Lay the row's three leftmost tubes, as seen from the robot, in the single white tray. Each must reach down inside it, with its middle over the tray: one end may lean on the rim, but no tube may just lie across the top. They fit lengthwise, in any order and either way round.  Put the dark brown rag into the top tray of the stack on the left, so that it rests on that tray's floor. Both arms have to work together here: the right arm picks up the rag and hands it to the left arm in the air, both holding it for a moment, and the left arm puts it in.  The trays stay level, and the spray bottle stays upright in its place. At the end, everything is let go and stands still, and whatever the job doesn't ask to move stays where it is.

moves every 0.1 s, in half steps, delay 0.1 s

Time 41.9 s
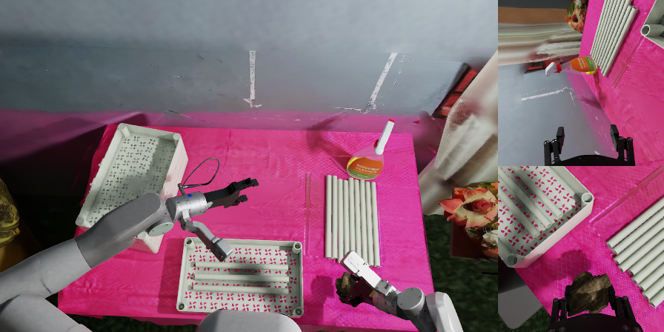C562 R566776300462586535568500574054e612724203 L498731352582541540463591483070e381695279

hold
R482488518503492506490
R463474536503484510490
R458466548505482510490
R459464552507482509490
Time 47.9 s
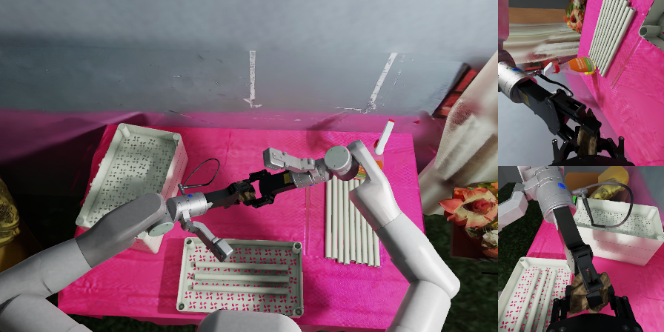C562 R496732352414550493492500600053e596712291 L498732352582542540462591482019e381695279

L502496500
L502496500
L502496500
L500496500
L500496500
L502496500
L502496500
L500496500
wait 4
R500502500500498500518
R500502500500498500518
R500502500500500500516
R498494498 L498510500
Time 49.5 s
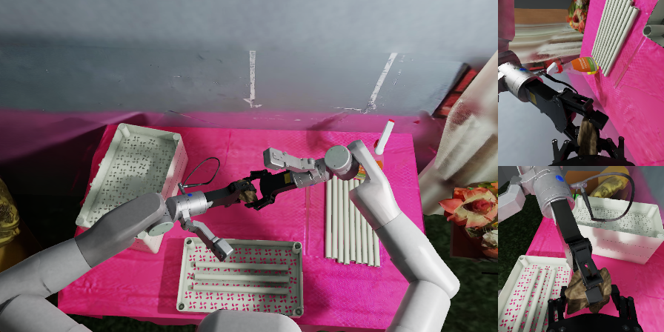C562 R497733352414551493492500600069e596712291 L499730352582540540464592483018e381694279

R498492496 L498512500
R496490496 L498510500
R496490496 L498510500
R516472498 L498510500
R536452500 L498510500
R547440505 L498508500
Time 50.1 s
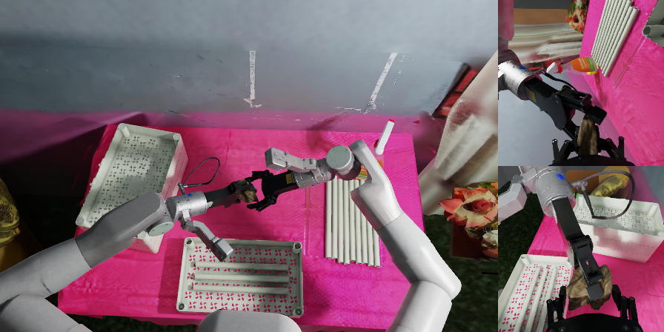C562 R500730352414551492492501600069e598710290 L499730352582541540463591483017e381694279

R549440505 L500506500
R528458503e516468494
R508476503e508478499
R498490498
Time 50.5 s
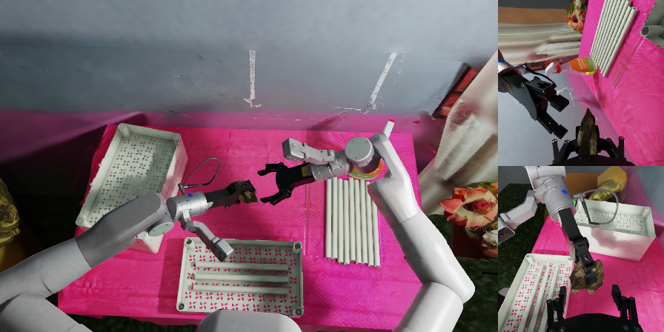C562 R507724353414551493492501600069e601706289 L499731352582541540463591482017e381695279

R496490498
R496490496
R496490496
R496490496
R496490496
R496490496
R498490498
R498494500
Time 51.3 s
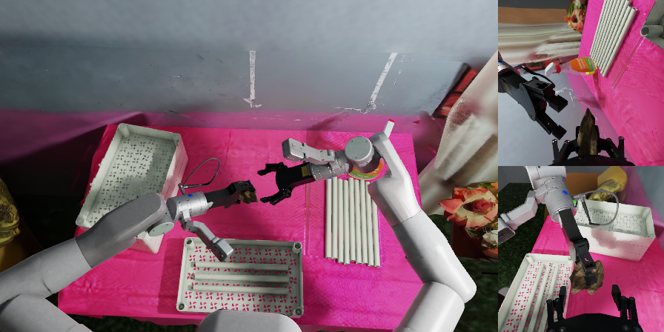C562 R506723353414550493492500600069e601705289 L499731352582541540463591482017e381695279

R500496500
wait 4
L466506521498492502490e491502487
L378522570495468511490e473502454
L264540613490438519490e455504414
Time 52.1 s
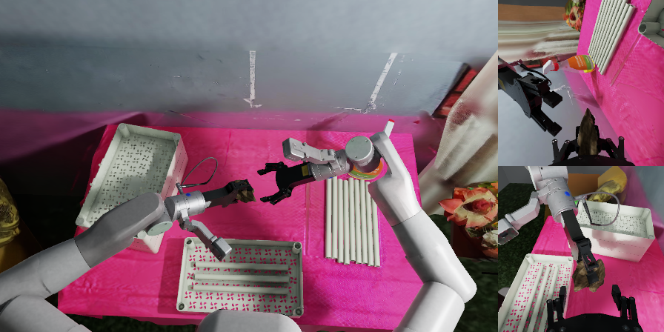C562 R506723353414550493492500600069e601705289 L489734357577545545461589477017e378695274

L177548612482418522490e449506386
L285528559487446513490e468504423
L286522527487448509490e476504422
L263530503483444510490e480506414
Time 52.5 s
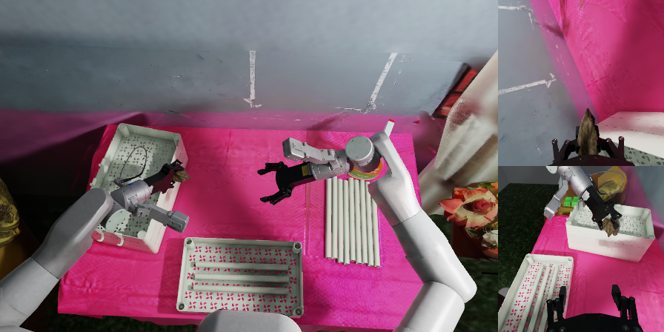C562 R507723353414550493492500600069e601705289 L441742371546559566465580452017e372696259

L285524497487448507490e484506421
L411508491496480500490e495502464
L482498496
L498496500
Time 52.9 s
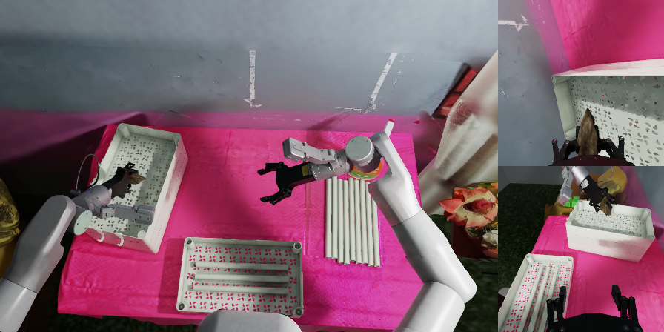C562 R507723353414550493492500600069e601705289 L414746371529565570475576440017e370697249

L498494502
L500496502
hold
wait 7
L490532505e501500506
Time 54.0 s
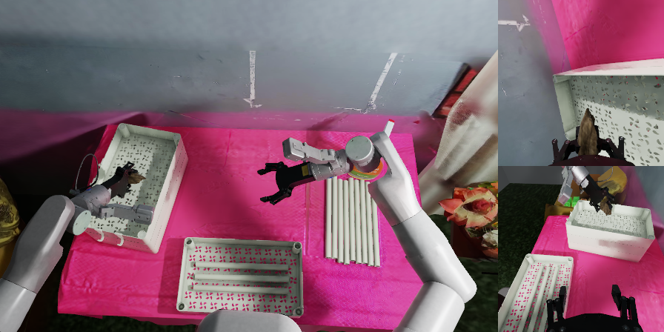C562 R506723353414550493492500600069e601705289 L414745371529564571475577441017e370697250

L471592511e502502516
L462618506e504502520
L473578495494498503490e501502512
L492524497
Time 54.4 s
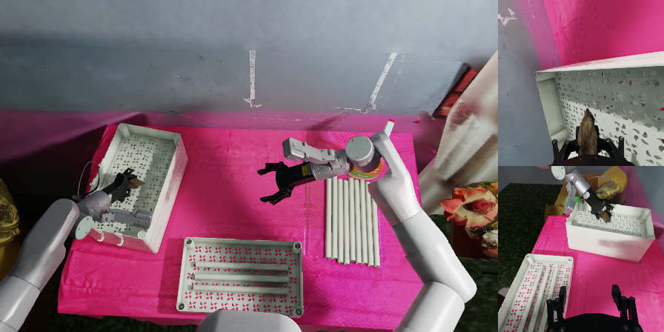C562 R506723353414550493492500600069e601705289 L409761372529564571476577441017e370697252

hold
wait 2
L500500500500500500528
L500500500500500500528
L500500500500500500523
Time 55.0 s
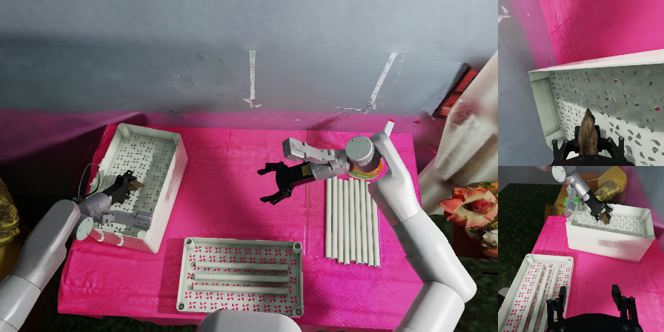C562 R506723353414550493492500600069e601705289 L409761372529564571476577441038e370697252

L500500500500500500506
hold
hold
hold
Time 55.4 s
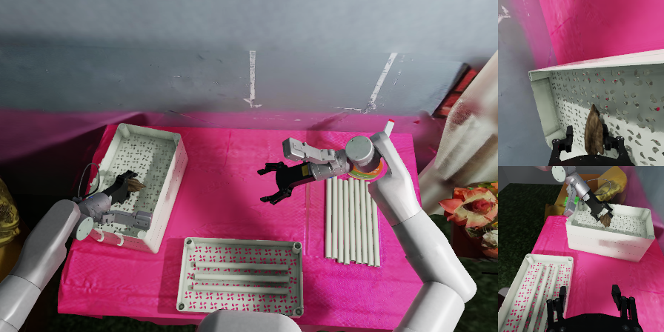C562 R506723353414550493492500600069e601705289 L409761372529564571476577441043e370697250

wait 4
L490484477e495500472
L471456432e492504418
L464448421e492506400
L478470456e498504442
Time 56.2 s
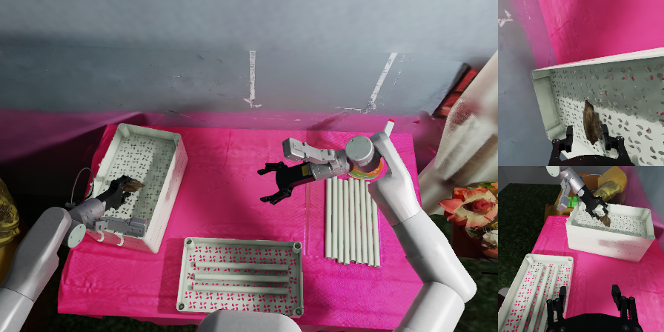C562 R506723353414550493492500600069e601705289 L405755362529565571475576440043e369697243

L495488488
hold
hold
hold
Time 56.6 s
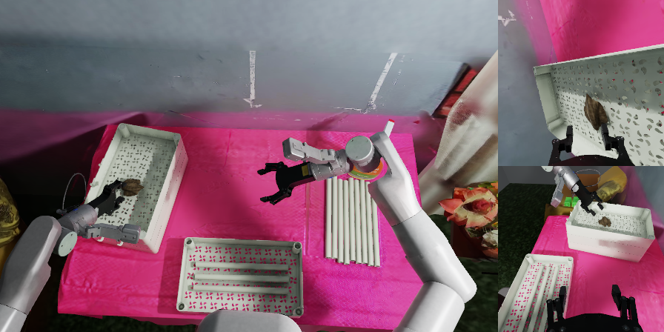C562 R506723353414550493492500600069e601705289 L405754361529564571476577441043e369698238

hold
hold
hold
hold
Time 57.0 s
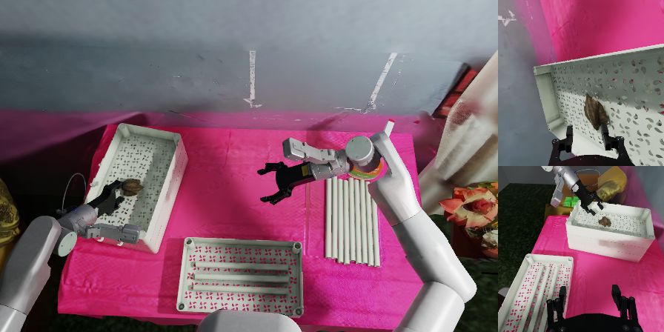C562 R506723353414550493492500600069e601705289 L405754361529564571476577441043e369698238

hold
hold
hold
hold
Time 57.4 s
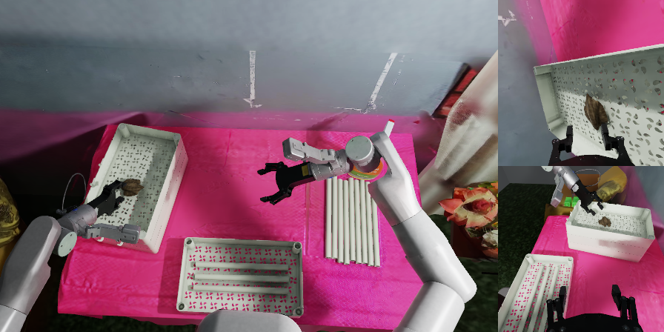C562 R506723353414550493492500600069e601705289 L405754361529564571476577441043e369698238

hold
hold
hold
hold
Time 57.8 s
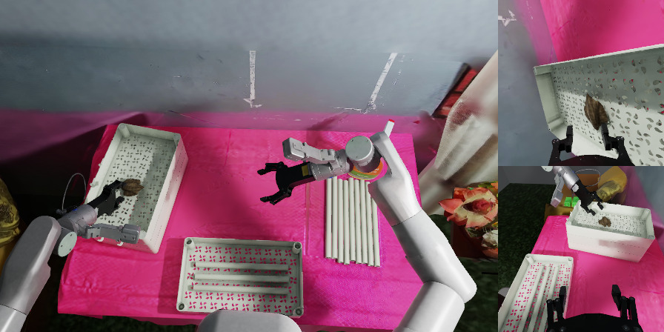C562 R506723353414550493492500600069e601705289 L405754361529564571476577441043e369698238

done
